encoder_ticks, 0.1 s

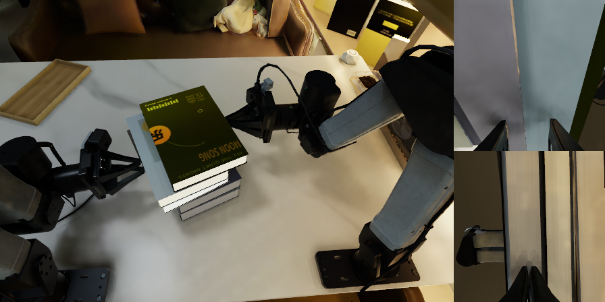R joints 18 105 35 69 -73 90, 283 -47 168, -2 100 -1, -2 -1 -100, 3. L joints 3 97 4 82 83 -79, 204 155 123, 18 -98 -2, 0 -2 100, 30. Camera -81 -2 567, 58 -7 -81, -8 -100 3
2258,3239,2443,2834,1222,3074,3,2086,3152,2098,2977,2988,1151,30

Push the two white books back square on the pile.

2270,3235,2440,2834,1245,3076,2,2039,3169,2109,2992,2921,1123,29
